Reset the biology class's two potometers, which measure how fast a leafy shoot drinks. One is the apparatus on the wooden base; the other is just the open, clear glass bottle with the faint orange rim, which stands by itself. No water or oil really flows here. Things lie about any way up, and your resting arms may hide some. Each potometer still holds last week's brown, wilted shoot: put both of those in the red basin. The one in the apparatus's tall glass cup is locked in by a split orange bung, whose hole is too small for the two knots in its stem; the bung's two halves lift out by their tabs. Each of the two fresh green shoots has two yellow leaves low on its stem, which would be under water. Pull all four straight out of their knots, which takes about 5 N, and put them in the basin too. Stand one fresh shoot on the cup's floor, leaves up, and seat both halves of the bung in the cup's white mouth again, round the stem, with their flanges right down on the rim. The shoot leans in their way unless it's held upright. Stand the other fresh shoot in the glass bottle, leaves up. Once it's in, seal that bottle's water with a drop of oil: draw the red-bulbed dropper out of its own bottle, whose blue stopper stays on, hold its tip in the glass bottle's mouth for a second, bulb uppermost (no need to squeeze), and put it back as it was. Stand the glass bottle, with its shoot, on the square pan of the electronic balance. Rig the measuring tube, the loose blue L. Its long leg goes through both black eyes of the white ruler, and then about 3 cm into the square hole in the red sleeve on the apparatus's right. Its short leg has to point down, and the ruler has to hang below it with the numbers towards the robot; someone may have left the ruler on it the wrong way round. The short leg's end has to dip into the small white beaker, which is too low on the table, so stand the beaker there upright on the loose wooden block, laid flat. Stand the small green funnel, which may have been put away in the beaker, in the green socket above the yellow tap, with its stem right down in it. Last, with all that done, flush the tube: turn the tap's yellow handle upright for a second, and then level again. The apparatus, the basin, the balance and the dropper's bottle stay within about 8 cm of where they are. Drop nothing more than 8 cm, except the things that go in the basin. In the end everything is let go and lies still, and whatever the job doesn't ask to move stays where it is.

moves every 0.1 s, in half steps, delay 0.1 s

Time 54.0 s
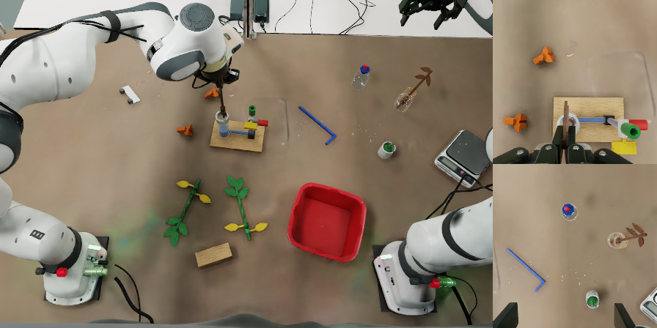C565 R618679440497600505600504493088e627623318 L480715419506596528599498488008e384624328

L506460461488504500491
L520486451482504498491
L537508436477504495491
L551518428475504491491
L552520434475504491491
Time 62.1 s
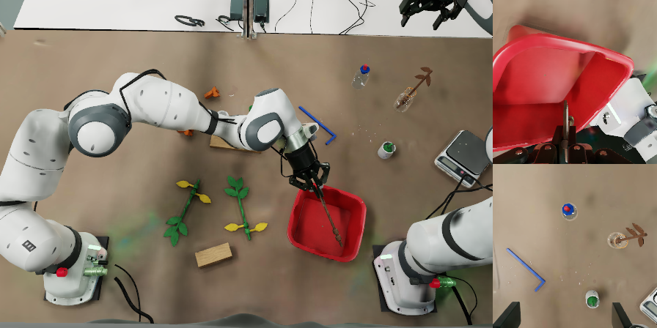C565 R618680440497600504600504494080e627623318 L558752342548568444587457522014e417665354

R547564497499484497487 L497500501500500500531
R552570497501482498500 L497500501500500500522
R557578496501478498500 L497500501502500501513
R544560495501484498500 L497500501502500501505
R545562493501482498500
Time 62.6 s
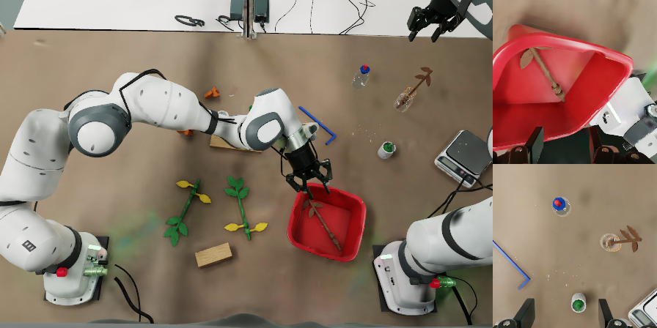C565 R626690440497600503600503502062e628623318 L558752342548567444587457522050e417665354

R547566494502480497500
R556576494502478497500
R547560494502484497500
R549562494500482496500 L497486501
R551566495500480496500 L497470501
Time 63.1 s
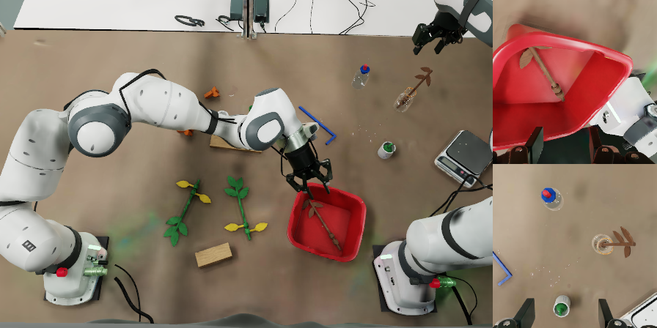C565 R635703439497600501599503512062e630623319 L558751342548567444587457522050e417664354

R558576495500478496500 L496456500
R547560497500482496500 L496462500
R550564496500482496500 L496476500
R547560497502482497500 L496490500
R548560495502482497500 L494500498495496504500
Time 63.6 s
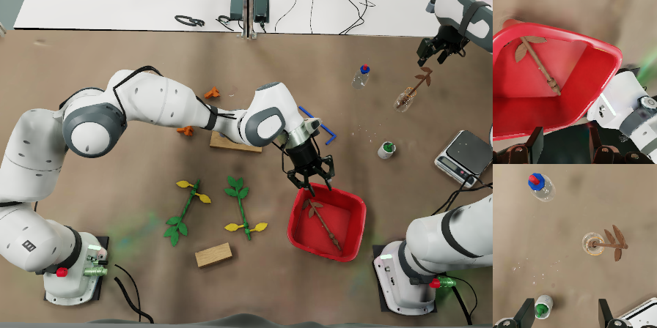C565 R643714438498600500597502522062e631624321 L558745342548568444587455520050e416661353

R547556494500482496500 L494504498495496504500
R534540496500486496500 L496504500495496504500
R527534498502488497500 L496504500495496504500
R524528499502490497500 L496504500495496504500
R524528499502490497500 L496504500496496502500
